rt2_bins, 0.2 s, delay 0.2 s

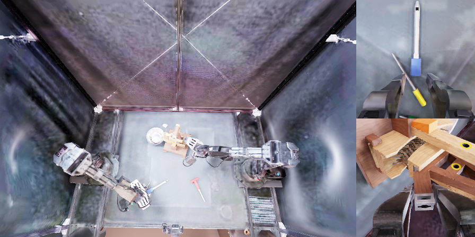R 167 -56 139, 50 57 -65, 17 68 72, 22. L -129 165 57, 12 -15 -98, -85 -53 -2, 32. Camera -165 3 1142, 42 -1 -91, 1 -100 1

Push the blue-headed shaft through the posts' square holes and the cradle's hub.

0 128 128 128 128 128 128 217 127 126 119 128 128 127 127
